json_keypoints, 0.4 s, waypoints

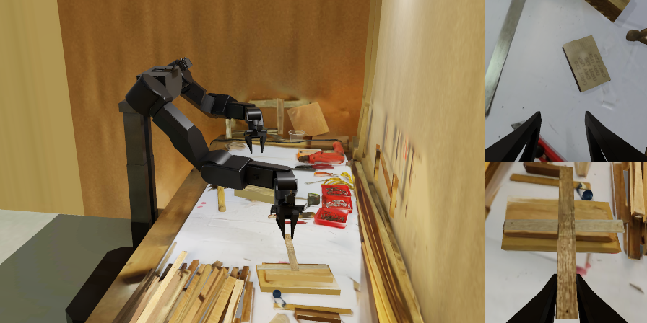R 532 -528 91, 9 -69 -72, -99 -14 1, 21. L 369 212 115, 14 -45 -88, -95 -31 1, 46. Camera 539 -1823 807, -11 93 -34, 99 12 0
{"right": {"points": [521.3, -445.9, 178.1, 551.9, -525.5, 91.2, 511.8, -531.0, 91.6]}, "left": {"points": [352.5, 265.7, 220.8, 338.0, 201.8, 115.0, 400.5, 222.4, 114.6]}}

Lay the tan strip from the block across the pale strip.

{"right": {"points": [527.8, -461.4, 172.1, 548.1, -542.0, 84.9, 528.2, -544.5, 84.9]}, "left": {"points": [352.4, 265.7, 220.6, 337.8, 201.8, 114.7, 400.6, 222.4, 114.3]}}
